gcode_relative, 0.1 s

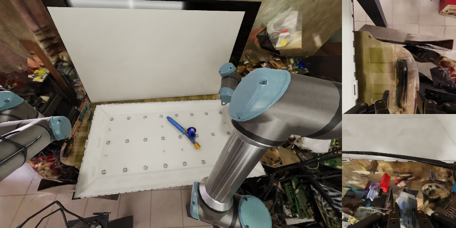R 528 -598 124, -18 -69 -70, 98 -11 -14, 19. L 415 457 80, 0 0 -100, 8 100 0, 48. Camera 69 2 751, 55 -14 -82, -15 -99 7

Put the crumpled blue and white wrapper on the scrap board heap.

T1 G91 G1 X-0.2 Y1.5 Z4.7 A0.0 B0.0 C0.0 S0.0
T2 G91 G1 X0.0 Y0.0 Z0.0 A0.0 B0.0 C0.0 S47.7
